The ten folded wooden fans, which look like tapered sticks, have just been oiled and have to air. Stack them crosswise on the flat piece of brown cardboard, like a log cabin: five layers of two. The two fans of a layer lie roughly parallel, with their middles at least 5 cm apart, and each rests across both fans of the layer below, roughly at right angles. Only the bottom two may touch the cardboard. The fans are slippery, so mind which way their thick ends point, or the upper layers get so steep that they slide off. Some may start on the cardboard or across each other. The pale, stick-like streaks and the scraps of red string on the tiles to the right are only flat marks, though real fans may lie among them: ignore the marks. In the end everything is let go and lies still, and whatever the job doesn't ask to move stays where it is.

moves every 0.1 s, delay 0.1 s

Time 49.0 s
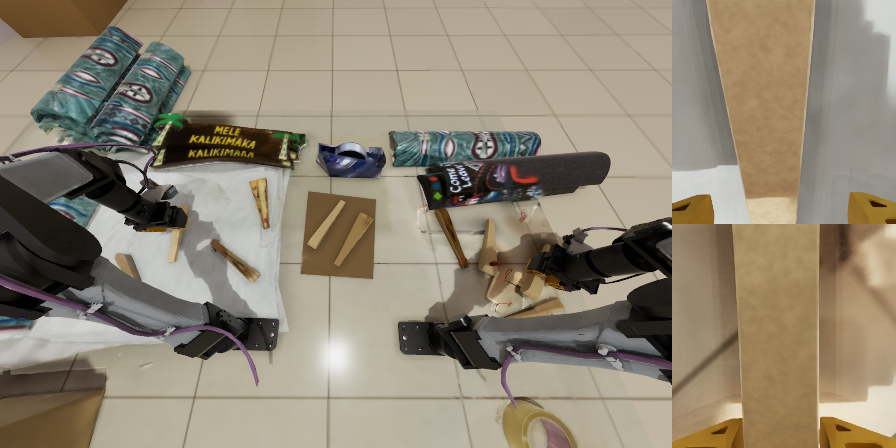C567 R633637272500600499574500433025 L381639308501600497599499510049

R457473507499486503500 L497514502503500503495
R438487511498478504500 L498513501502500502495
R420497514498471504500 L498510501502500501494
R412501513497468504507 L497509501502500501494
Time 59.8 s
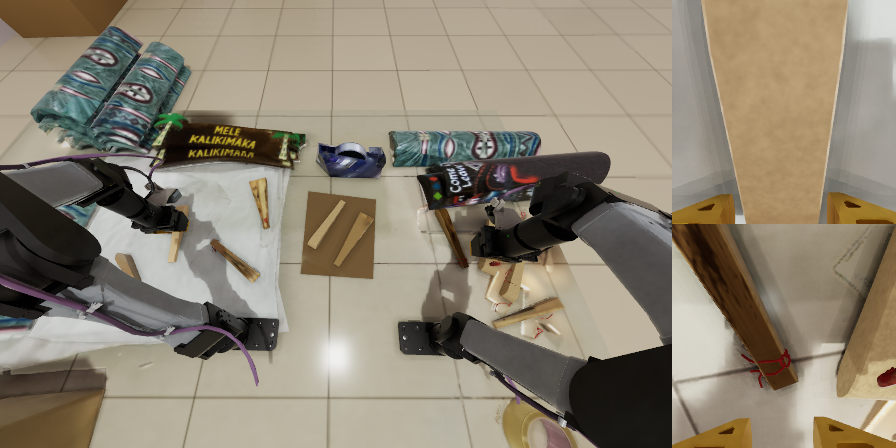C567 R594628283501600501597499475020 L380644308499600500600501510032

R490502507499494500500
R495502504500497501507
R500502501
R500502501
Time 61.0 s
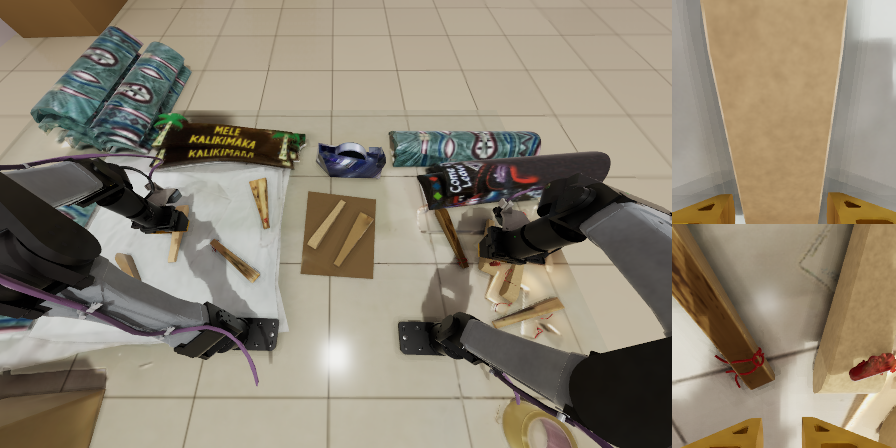C567 R595627284502600501597498475010 L380644308499600500600501510032

hold
R500501501500500500507
hold
hold
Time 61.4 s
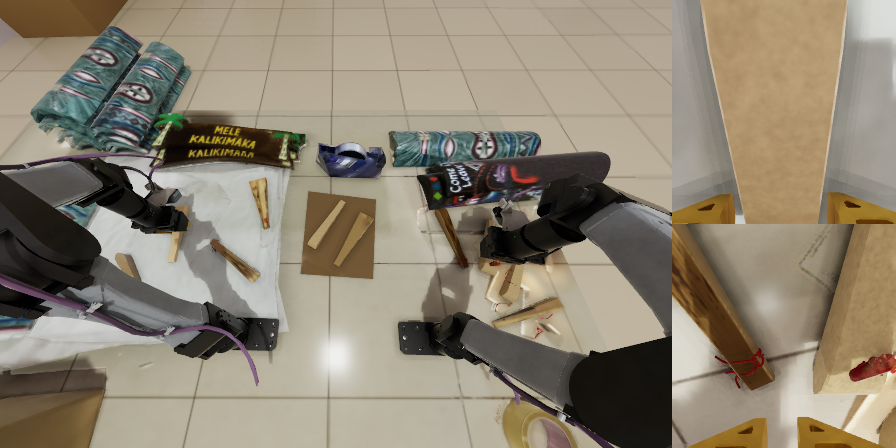C567 R595628284502600501597498475006 L380644308499600500600501510032

R500501500500500500507
R499501500
hold
R499500500500500500507
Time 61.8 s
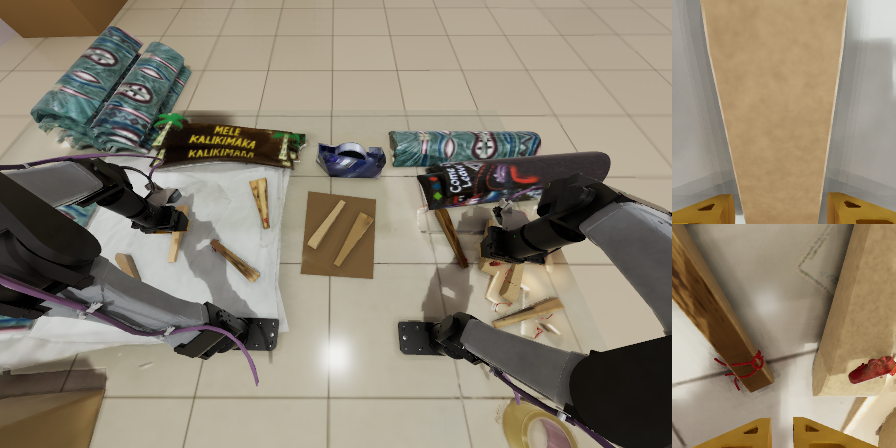C567 R595628284503600501597498475004 L380644308499600500600501510032

hold
hold
R500501499500500500507
hold
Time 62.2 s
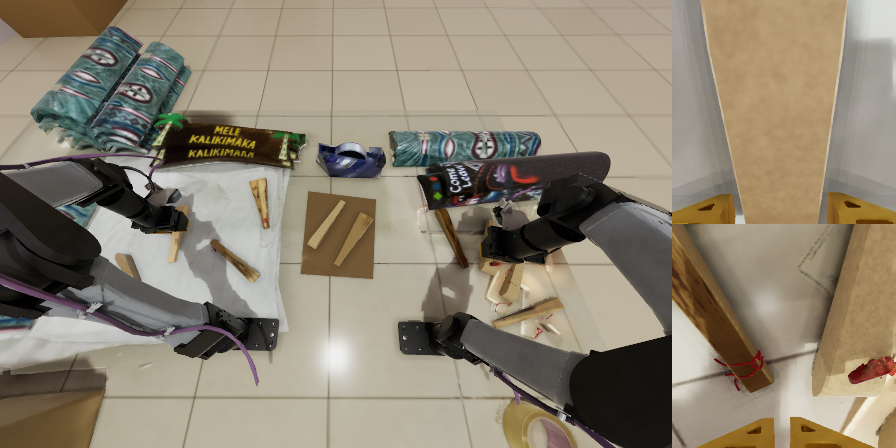C567 R595628284503600501597498475001 L380644308499600500600501510032

hold
hold
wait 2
R500493500500500500517 L500500500500500500495
R500488500500500500517 L500499500500500500495
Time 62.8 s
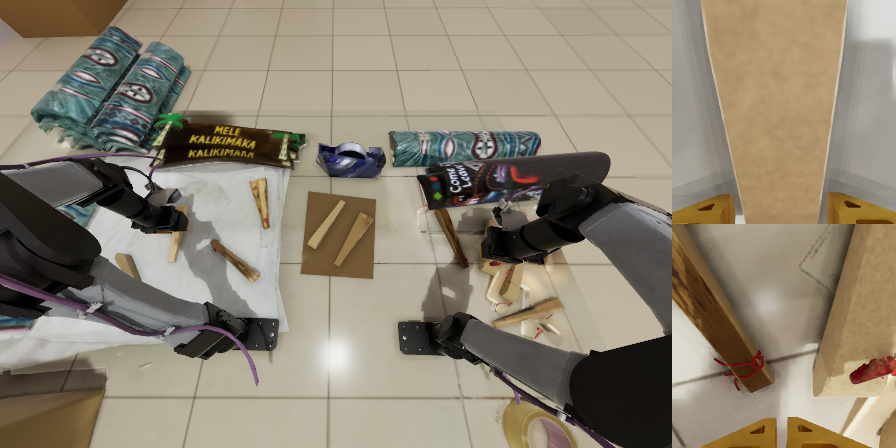C567 R595628284502600501597498475007 L380644308499600500600501510030

R501471500500500500510 L500499500500500500490
R501455500 L500499500500500500490
R514455501500505500500 L500499500500500500490
R524466498498509502500 L500499500500500500495
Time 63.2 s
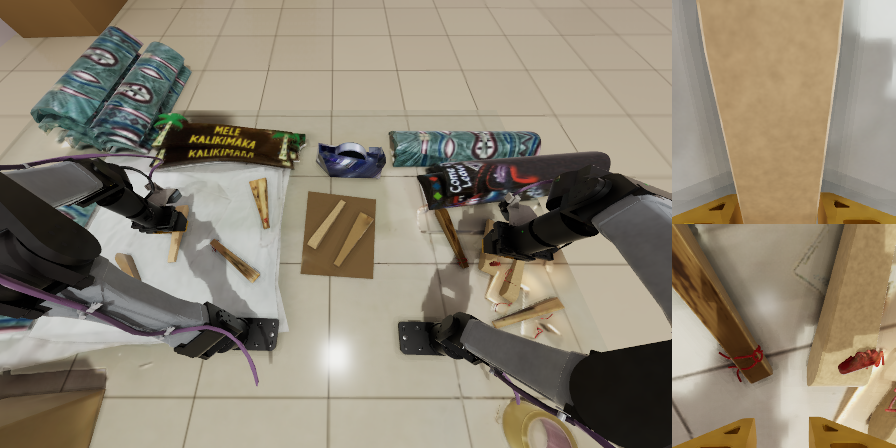C567 R596621286503600502597497475017 L380644308499600500600501510025

R545482494496516504510 L500494500500500500495
R561493495494520505510 L500490500500500500495
R566497498496521505522 L500473500500500500505
R563495500497520504518 L500457501
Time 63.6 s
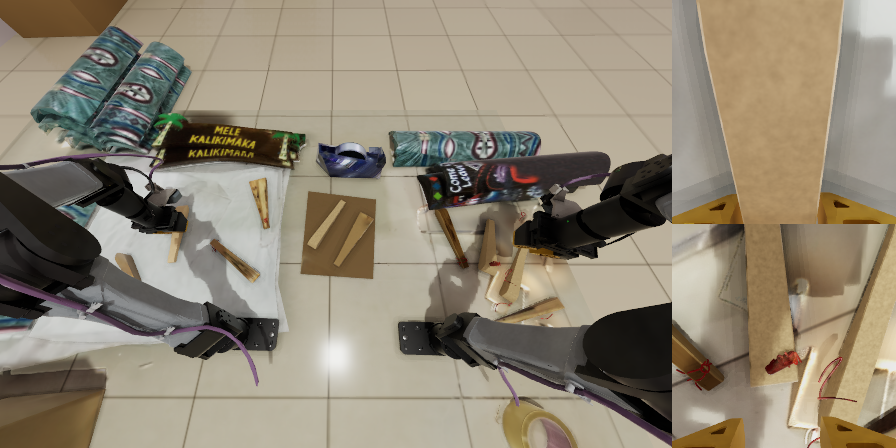C567 R612617285501600500590499457030 L380643307500600498600500510024

R541494500498514503518 L507452504502498502500
R523493499498509503509 L517454504502496502500
R505494496498505503505 L542465503501491502500
R499494496498504503500 L561475507501487502500
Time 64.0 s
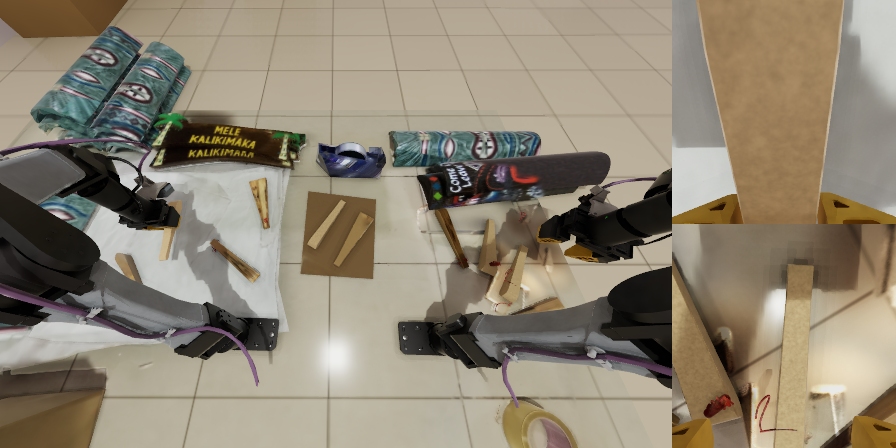C567 R627617286501600499584499445051 L382634307500600498599500512024

R498495497499503503500 L579485507500482502500
R499495497499503502500 L587490504500478501500
R499495497499503502500 L587492505500474501500
R500495497499503502500 L585491506501471501500
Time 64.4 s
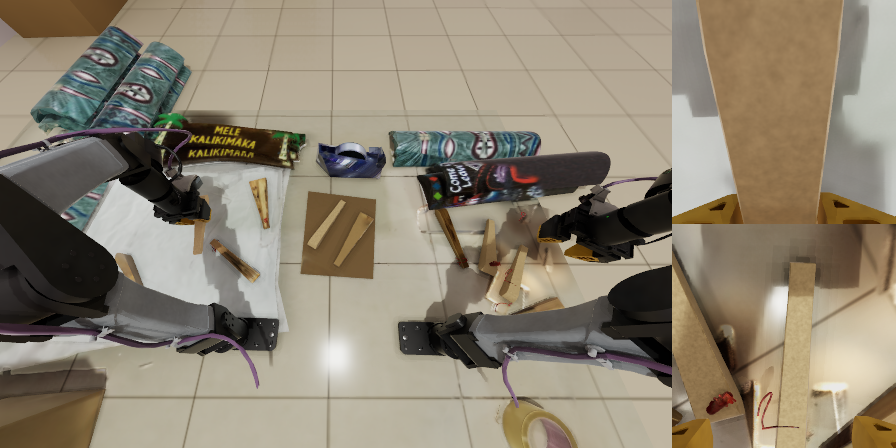C567 R627616286500600499583500445052 L408631310500600495598501521024

R500496498499503502500 L584491507501470501500
R499499498 L585493505501469501500
R498501499 L586493504501469500500
R499501499 L588493504501468499500
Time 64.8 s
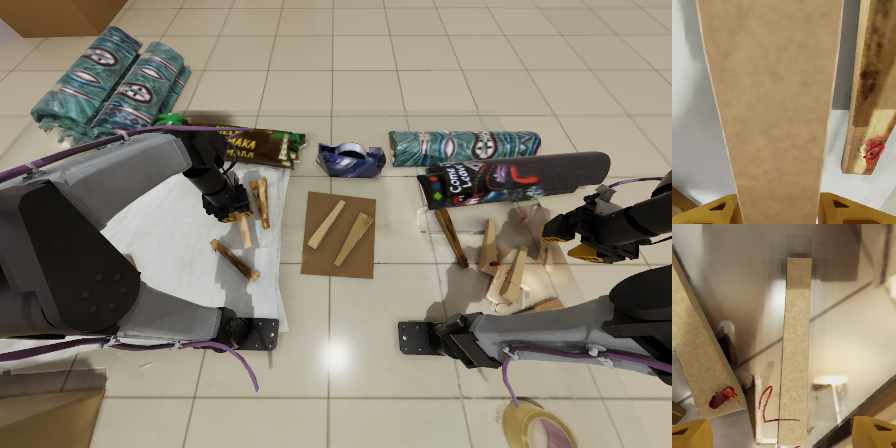C567 R627615285498600498582501443052 L440630313498600493591505541024

L588493505501468498500
L588493509501468497500
L589496510501468497500
L589496508500469497500
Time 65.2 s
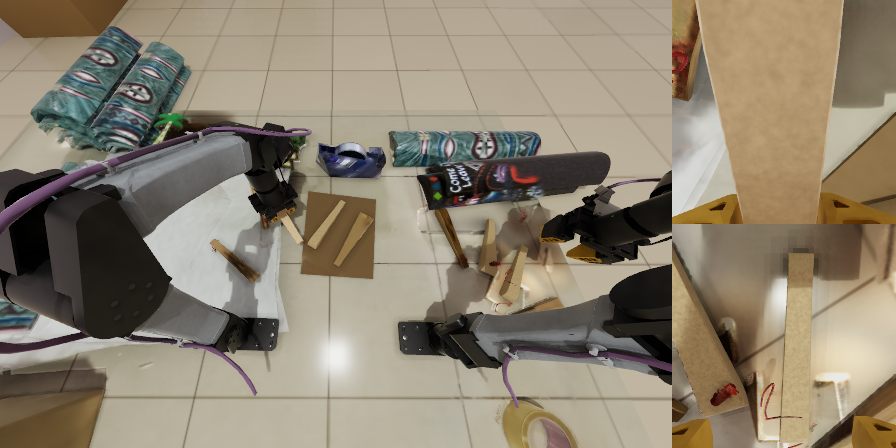C567 R627616285497600498582501442052 L465630314500600494582504558024

L587496507499470497500
L586496506499470497500
L571501505499474497500
L558506504499477497500
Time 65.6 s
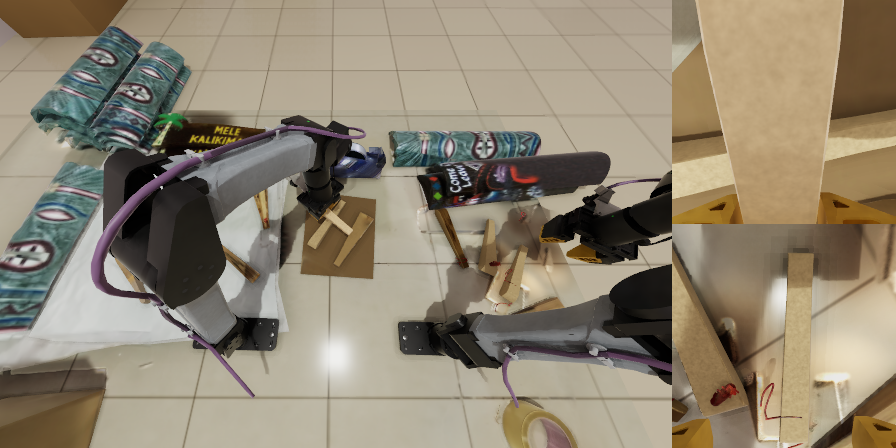C567 R627616285497600498582501442052 L496630318504600495565501576024

L535511501499483498500
L521513502499488498500
L511511502500492498500
L510511503501495497500
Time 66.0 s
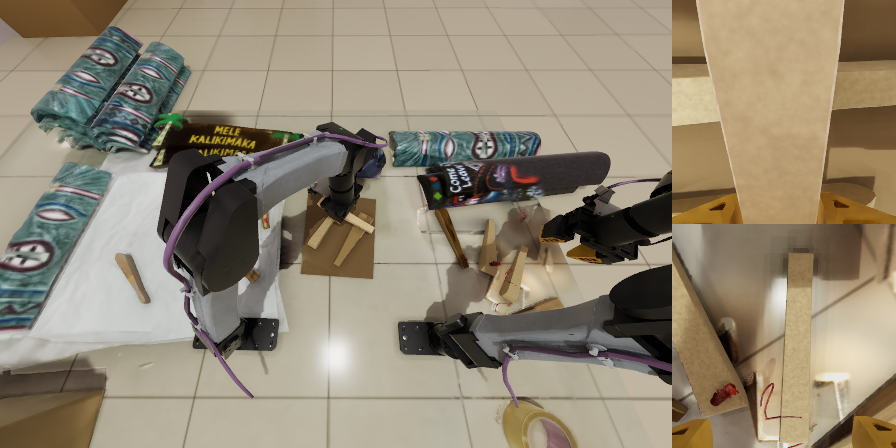C567 R627616285497600498582501442052 L503634317503600492556504583024

L509510503502497497500
L508511502502498497500
L507510501
L507509501501499498500
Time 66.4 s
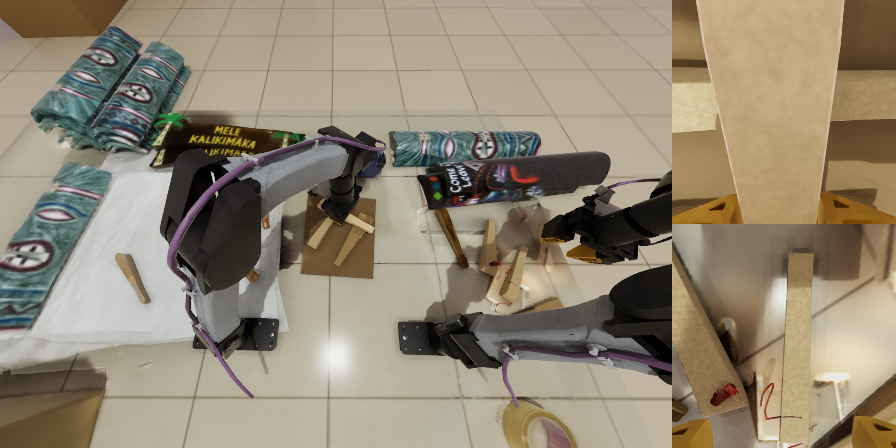C567 R627616285497600498582501442052 L502636317503600492553505584024

L507506502
L508505503
L508504503501499498500
L508504503502499497500
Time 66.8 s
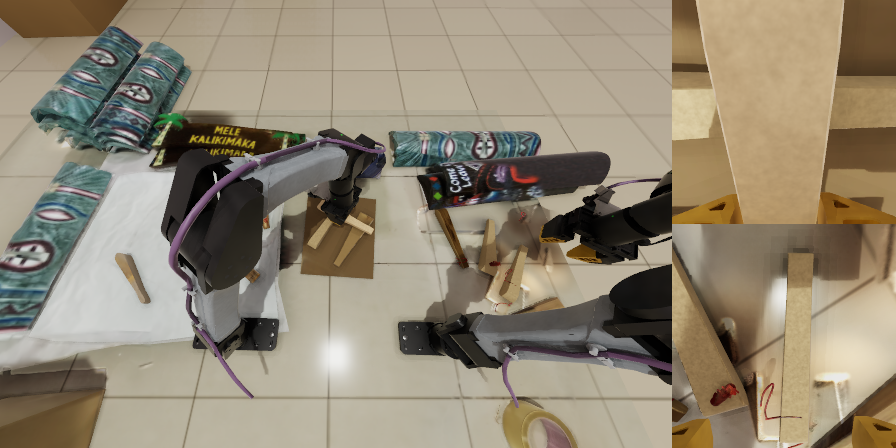C567 R627616285497600498582501442052 L502637317503600492553505584024

L508503503502499497500
L507501503502499497500
L505501501
L503501499
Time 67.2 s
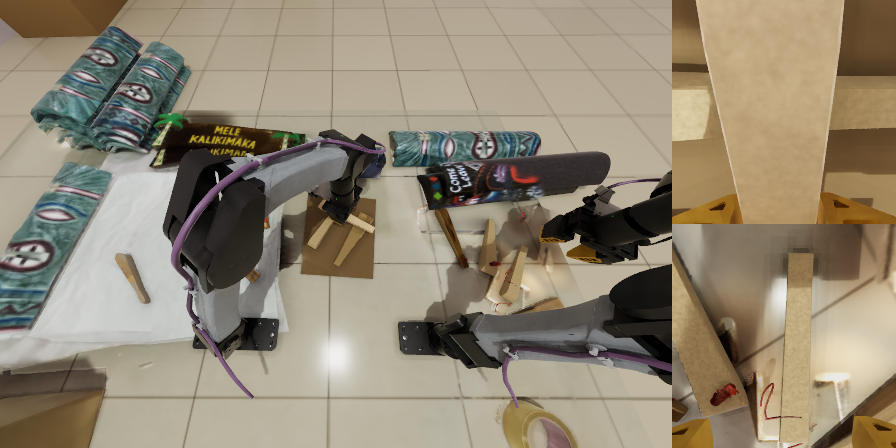C567 R627616285497600498582501442052 L503638318505600494553503585024

L502501498
L501500498
hold
hold
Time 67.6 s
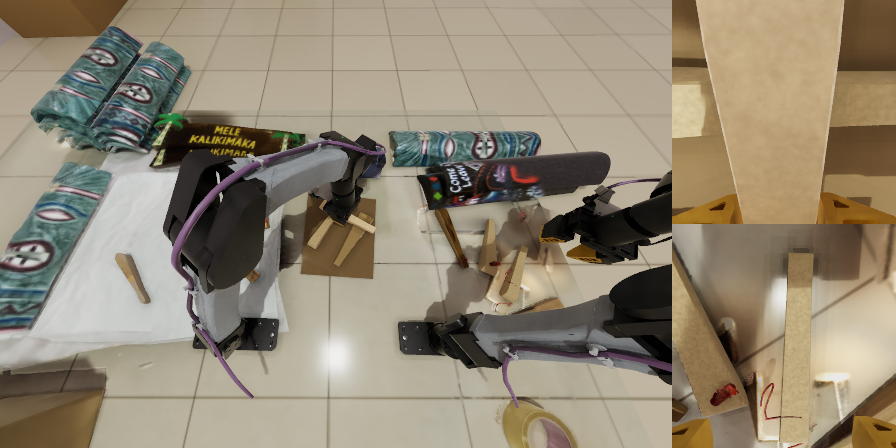C567 R627616285497600498582501442052 L504638318505600494552503585024

hold
hold
R505511502502499497500 L500499500500500500525
R509524504504499494500 L500499500500500500525
R501540490504500494500 L500493500500500500515
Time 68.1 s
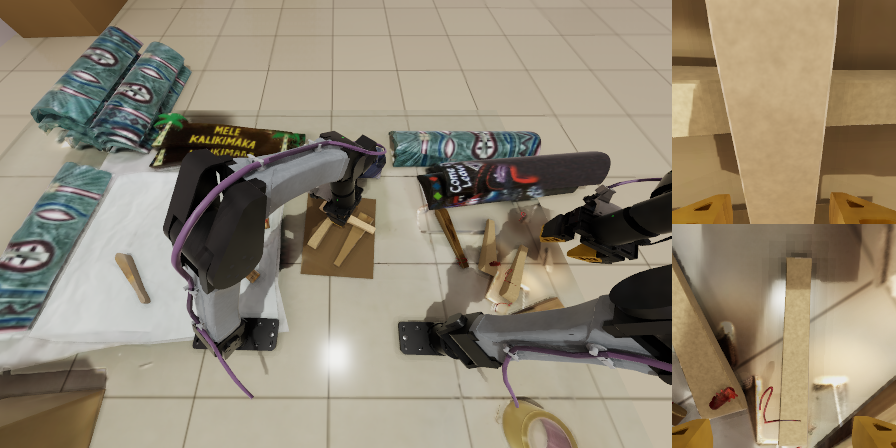C567 R628617285499600499582500442052 L504638318505600494552503585041

R491549476503500495500 L500488500
R486544469502499496500 L499470500
R488532472503498494500 L499451500
R495523485504497494500 L489436503500503501500
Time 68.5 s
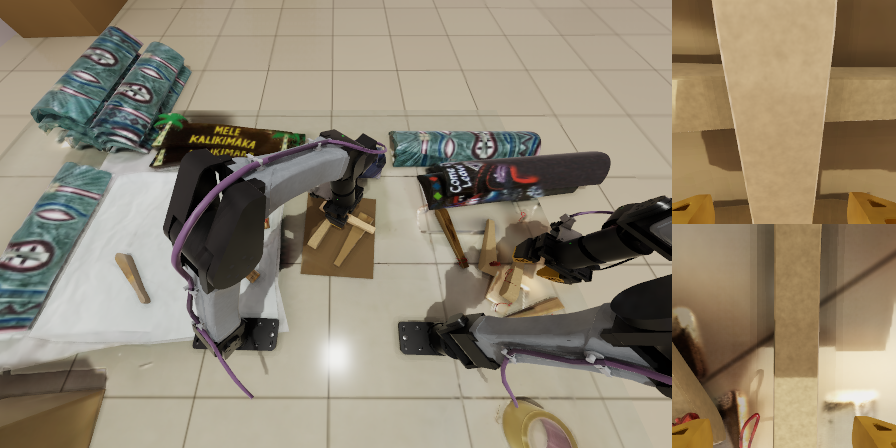C567 R622634276495600497580502440052 L505636318506600494552502585048

R497520492503497495500 L476431503500506502500
R500515498502497496500 L449444506499513504500
R499513499502498497500 L426457512499519504500
R496512497500498499495 L408471518499524505505
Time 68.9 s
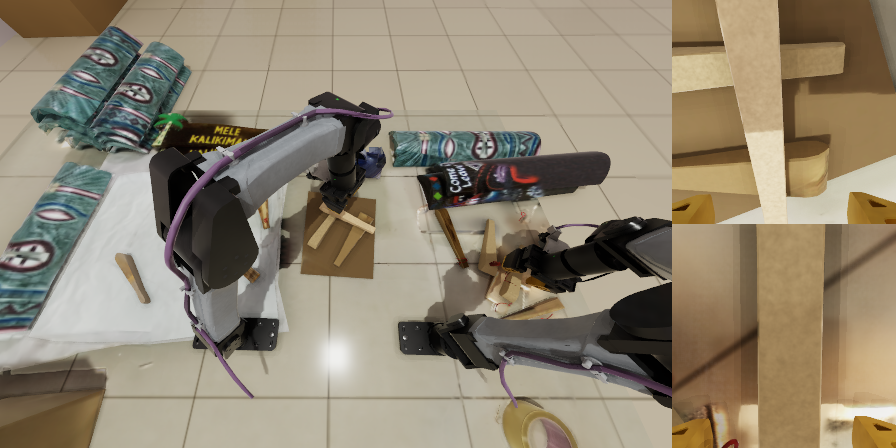C567 R621640273498600499581501441052 L501621322507600495558500582048

R493513495499498501495 L404479522501529505505
R493511495499499501490 L405485520502533505511
R493509495499499501490 L405489519502536506509
R493508495498499501490 L406489520503537506509
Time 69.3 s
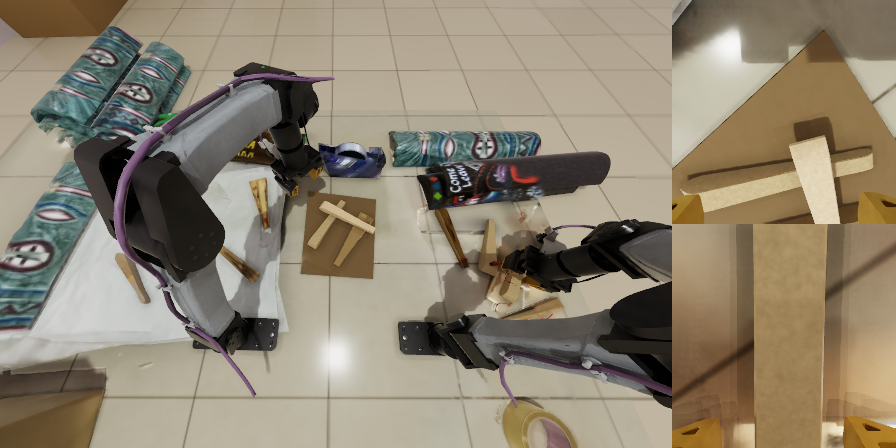C567 R621642273499600500581500442040 L470618333504600495575500566061

R494507495498499502493 L407488521503537505505
R493507495 L418488520503534505500
R493507495 L429490519503532505500
R494505495 L452497510500525505500
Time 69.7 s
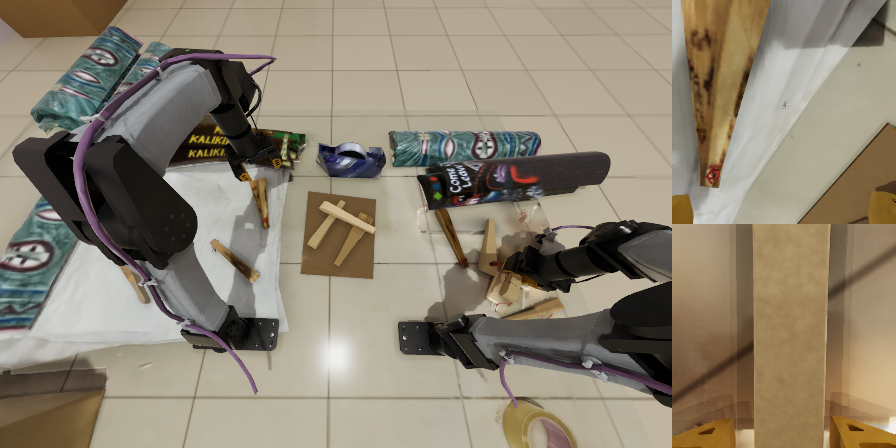C567 R620643273499600499581500442034 L446615340502600500588498547066

R496503497 L469500503498519504500
R499501499 L483499499497513503500
L489496498498508503500
L489496498498504503500
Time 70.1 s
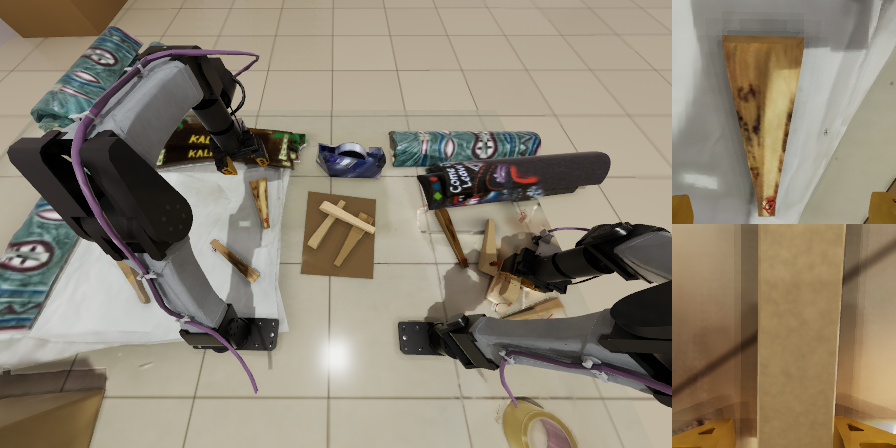C567 R619644272498600499581501442033 L439615343501600501595499531066

L489497497498502503500
L489497498498501503500
L489497498498501503500
L491498498
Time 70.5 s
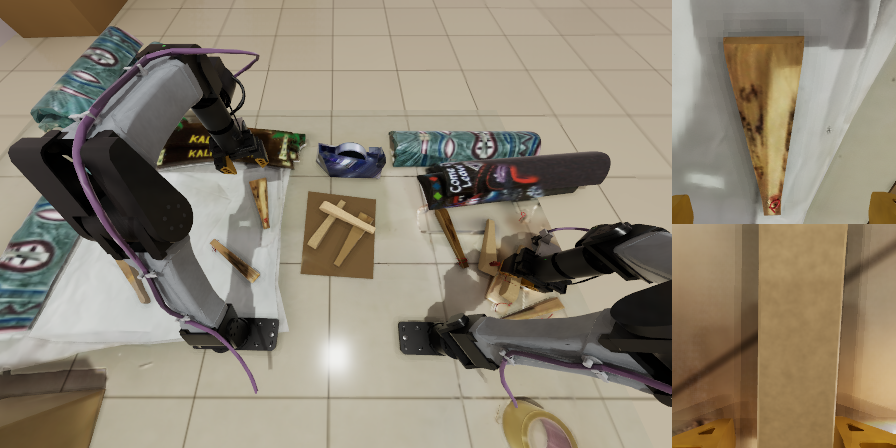C567 R619644272498600498582501442033 L438615343500600500596500529066

L493499497
L497500498
hold
hold
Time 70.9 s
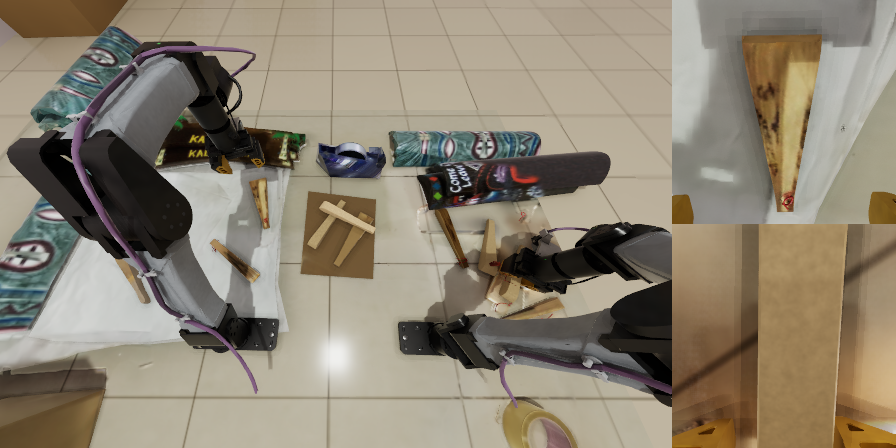C567 R619644272498600498582501442033 L436614342498600499596502528066

hold
hold
R501500497500501499495
R502499494501502499495
R501499495501502499490
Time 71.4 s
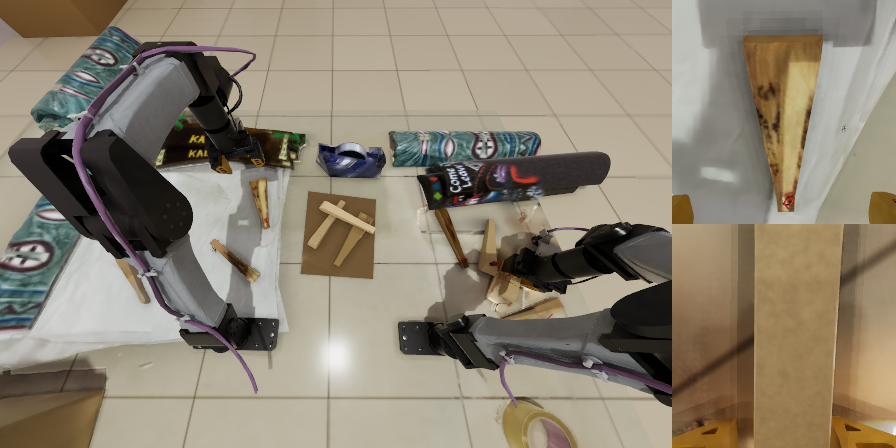C567 R619644272497600498582501442030 L436615342498600499596503528066

R502498496501502499490
R501498497501501499490
R501498498501501499495
R501498498500501499495
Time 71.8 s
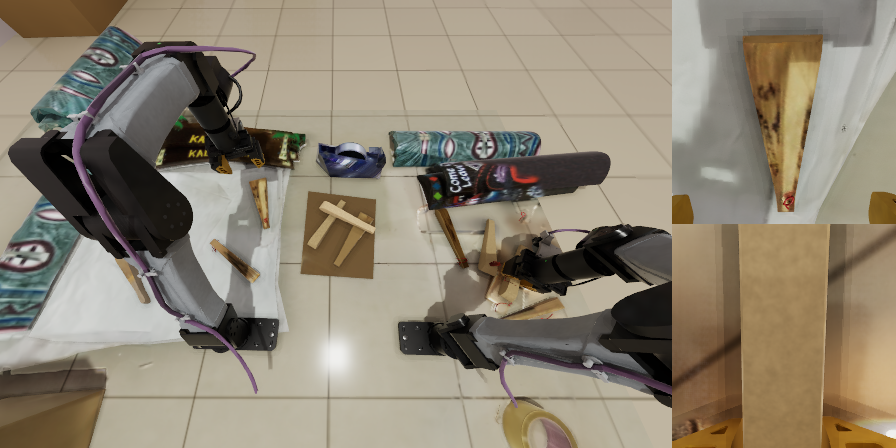C567 R619644271497600499581501441025 L436615342498600499596502528066

R501497497500501499495
R501495498500501499505
R501493498
R500490499
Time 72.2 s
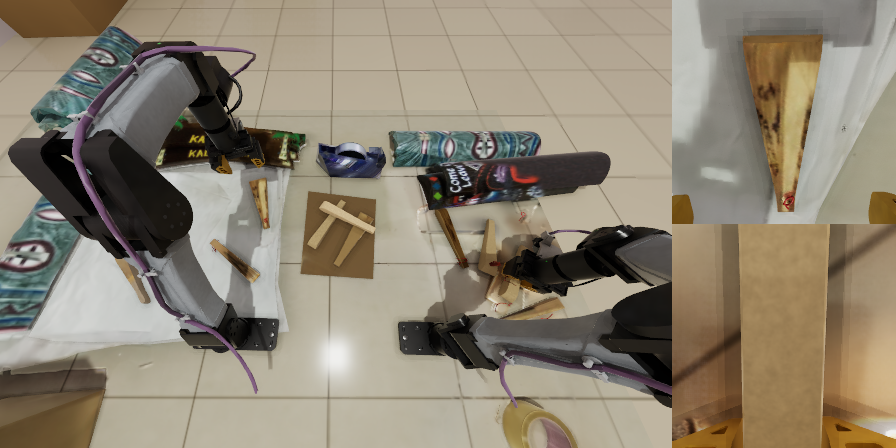C567 R620644271497600499581501441025 L436615342498600499596502528066

R499487500
R499487500
R500488500
R500489500
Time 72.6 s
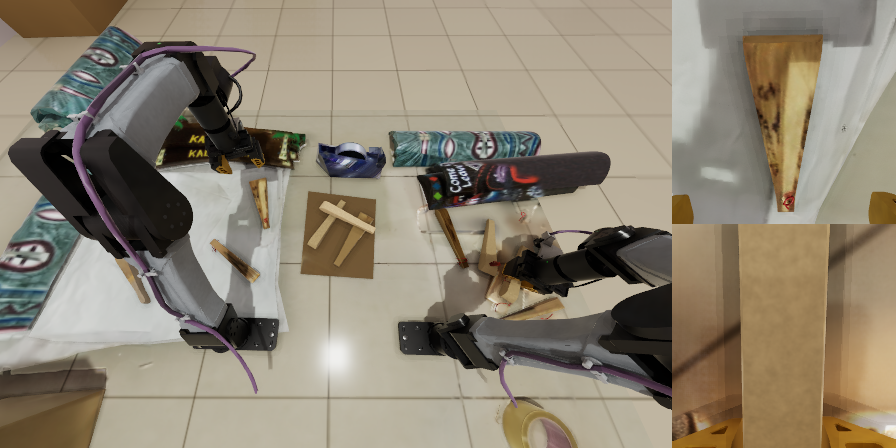C567 R619644271497600498580501441025 L436615342498600499596502528066

R501490501
R501490501
R501490501
R502491501
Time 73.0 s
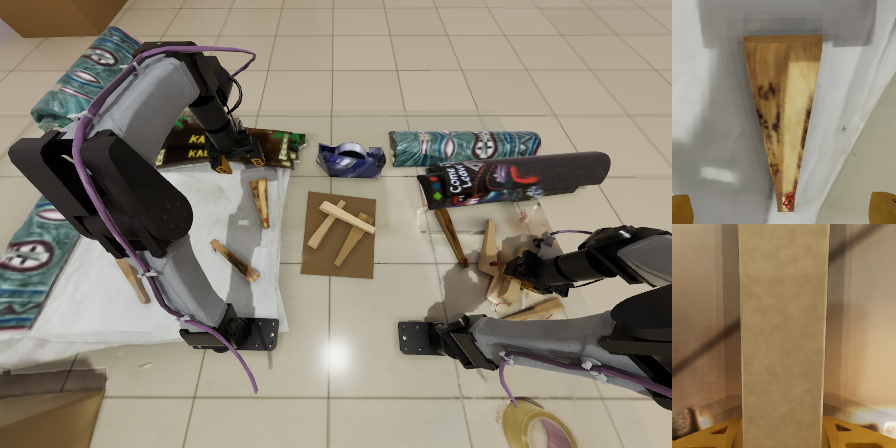C567 R619643270497600498580502441025 L436615342498600499596503528066

R503492502
R503495502
R503497502
R502499501
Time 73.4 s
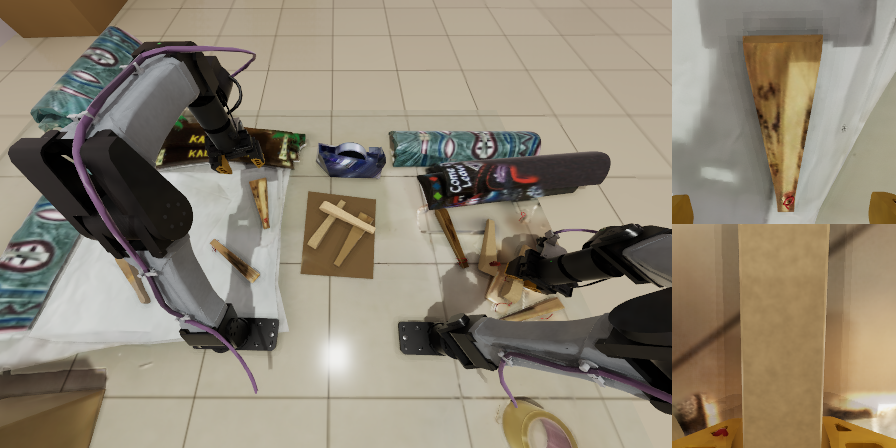C567 R619641271497600499580501441025 L436615342498600499596503528066

hold
hold
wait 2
R500495501 L500512508504500500500
R500490501 L501524515508500500500
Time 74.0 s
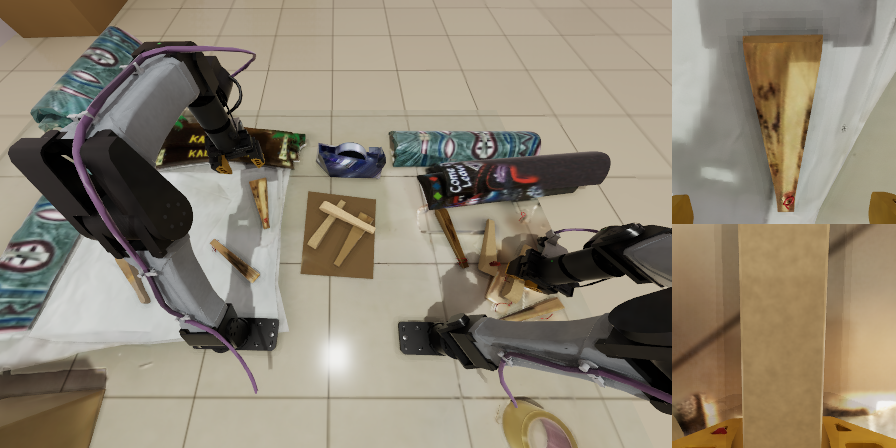C567 R619641271498600499581501441025 L436615342498600499596502528066

R500476500 L503541507508500500500
R499463500 L505548499507500500500
R488465502500496500500 L506541494507500500500
R477474503499493501500 L506528496509499500500
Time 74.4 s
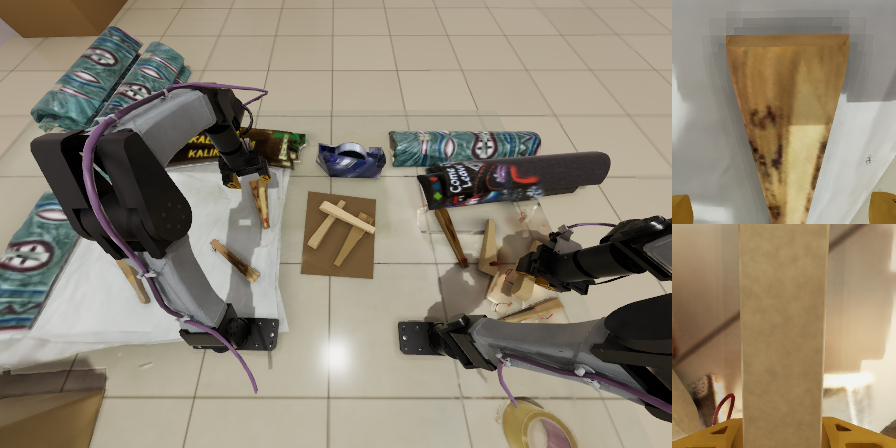C567 R621633272501600500581500441025 L436632339498600495596504528066

R451490508498485503500 L506516501509500500500
R434500515498478504500 L505512503508500500500
R417506517498471504500 L504508505507500500500
R411508516498470504500 L504507502505500500500
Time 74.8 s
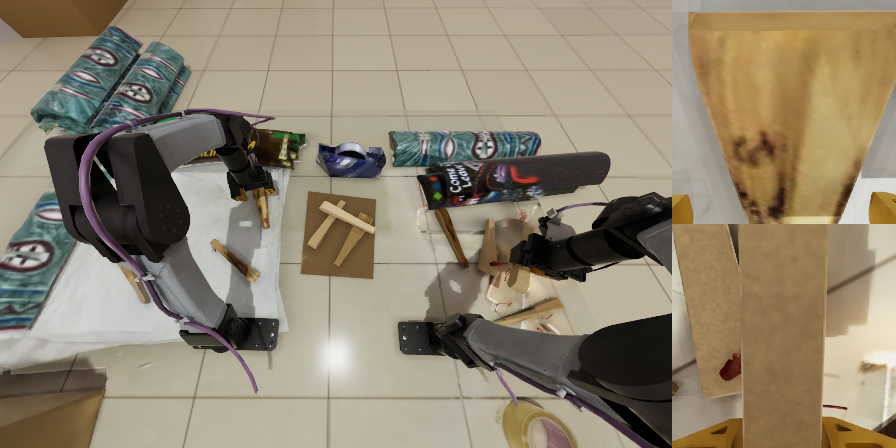C567 R608626278503600502590498457025 L437641336498600496596503529066

R411508515498470503500 L504506500504500500495
R412509514498472503500 L504506498502500499495
R413510511498473503500 L504504498502500499490
R415510508497474502500 L503502499502500500490
